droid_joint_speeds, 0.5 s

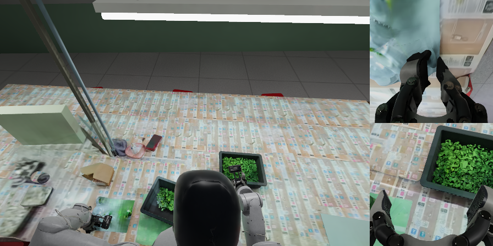R joints -89 -80 92 -127 -77 -4 64, 459 -236 234, 82 14 -56, 16 -99 0, 121. L joints -26 -15 82 -78 86 -26 15, 221 598 39, 1 0 -100, -100 8 -1, 7. Camera -62 32 1298, 67 1 -74, 1 -100 -1

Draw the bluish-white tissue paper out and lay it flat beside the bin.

[0.00, 0.00, 0.00, 0.00, 0.00, 0.00, 0.00, 0.00, -0.14, 0.04, 0.06, -0.04, 0.05, -0.07, -0.02, 0.68]
